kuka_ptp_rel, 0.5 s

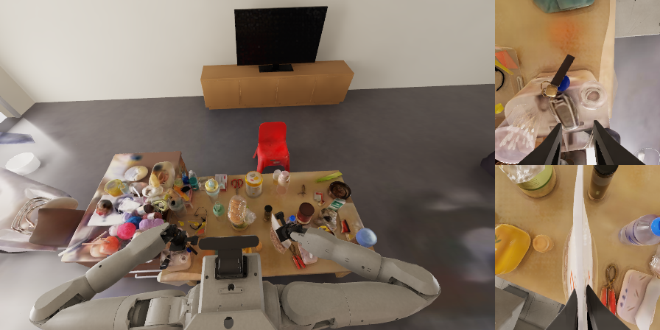R joints -75 -89 93 146 -119 -41 -48, 358 -238 316, 38 18 -91, 40 -92 -1, 6. L joints -4 84 -14 -138 -5 44 78, 311 302 279, -4 -7 -100, -100 6 3, 28. Camera -50 -58 1395, 64 -1 -77, -3 -100 -2

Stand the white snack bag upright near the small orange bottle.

R: PTP_REL {A1 3.34, A2 -2.08, A3 4.06, A4 1.83, A5 7.62, A6 3.41, A7 2.33}
R: GRIP(2.8)
L: GRIP(27.8)
